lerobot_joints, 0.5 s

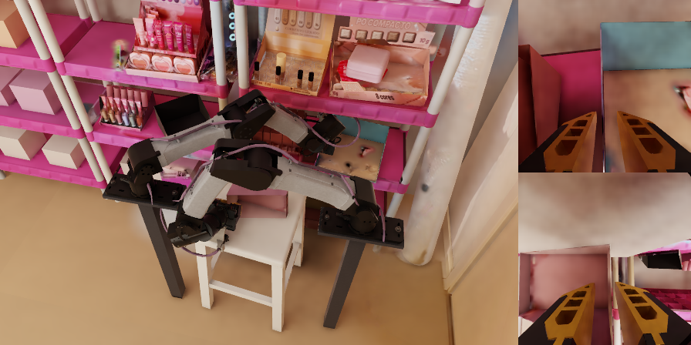R joints 100 156 95 -60 55 -56, 76 75 86, 86 -15 -49, 16 99 -3, 26. L joints -53 175 128 -3 -31 -33, 448 -168 35, 75 -14 -65, -16 -99 2, 26. Camera -631 -157 1085, 64 13 -76, 20 -98 0
{"right_j1.pos": 99.8, "right_j2.pos": 156.4, "right_j3.pos": 95.3, "right_j4.pos": -59.9, "right_j5.pos": 54.9, "right_j6.pos": -56.1, "right_grip.pos": 27, "left_j1.pos": -53.2, "left_j2.pos": 174.6, "left_j3.pos": 128.4, "left_j4.pos": -3.3, "left_j5.pos": -31.2, "left_j6.pos": -32.9, "left_grip.pos": 28}

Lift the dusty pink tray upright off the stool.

{"right_j1.pos": 99.1, "right_j2.pos": 154.3, "right_j3.pos": 93.8, "right_j4.pos": -57.7, "right_j5.pos": 55.5, "right_j6.pos": -57.4, "right_grip.pos": 28, "left_j1.pos": -52.9, "left_j2.pos": 175.6, "left_j3.pos": 130.3, "left_j4.pos": -5.7, "left_j5.pos": -31.3, "left_j6.pos": -32.5, "left_grip.pos": 28}
